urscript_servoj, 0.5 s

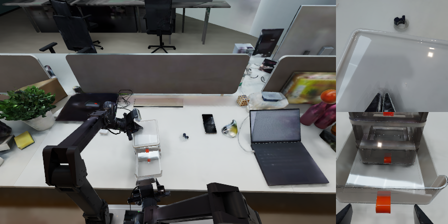R joints 92 122 80 -33 67 71, 143 118 90, 91 14 -40, 16 -99 2, 62. L joints -1 97 76 -43 47 59, 389 182 168, 28 -74 -61, -94 -35 -1, 0. Camera -95 22 819, 68 2 -73, 2 -100 -1
servoj([1.6088, 2.1240, 1.4029, -0.5786, 1.1713, 1.2387]) # right
rq_move(74) # right
servoj([-0.0088, 1.6855, 1.3320, -0.7487, 0.8120, 1.0246]) # left
rq_move(255) # left

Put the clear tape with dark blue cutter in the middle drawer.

servoj([1.4794, 1.7998, 1.2664, -0.6223, 0.8297, 0.9791]) # right
rq_move(46) # right
servoj([-0.0102, 1.6968, 1.3260, -0.7672, 0.7843, 1.0255]) # left
